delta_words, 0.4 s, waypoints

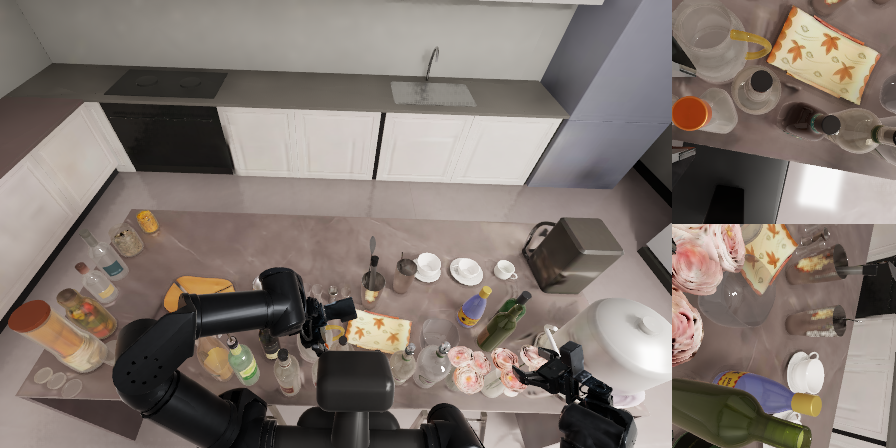R 586 983 355, -40 57 72, 88 3 47, 107. L -14 895 361, 27 96 5, 19 0 -98, 51. Camera 1241, 2 74 67, 100 -3 0

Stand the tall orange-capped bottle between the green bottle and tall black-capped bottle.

L left 1 down 67 near 2 tipaway 0 open 1
